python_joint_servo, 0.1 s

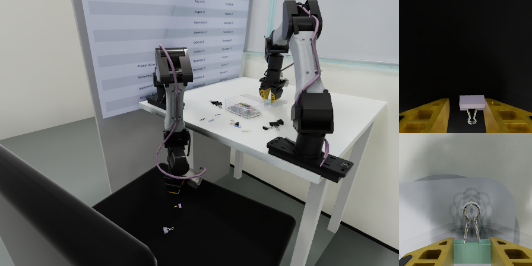R joints 43 137 110 -59 0 43, 352 15 21, 6 6 -100, -1 -100 -7, 28. L joints -118 157 52 14 0 -59, -117 94 -258, 2 3 -100, -86 -51 -3, 29. Camera -556 -500 330, 62 66 -43, 73 -69 0
right.servo_j([0.744, 2.383, 1.928, -1.025, -0.004, 0.753])
right.gripper.move(0.028)
left.servo_j([-2.066, 2.748, 0.901, 0.240, 0.002, -1.032])
left.gripper.move(0.029)

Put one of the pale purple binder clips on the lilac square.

right.servo_j([0.743, 2.396, 1.927, -1.037, -0.003, 0.751])
right.gripper.move(0.044)
left.servo_j([-2.063, 2.754, 0.910, 0.268, 0.005, -1.026])
left.gripper.move(0.000)
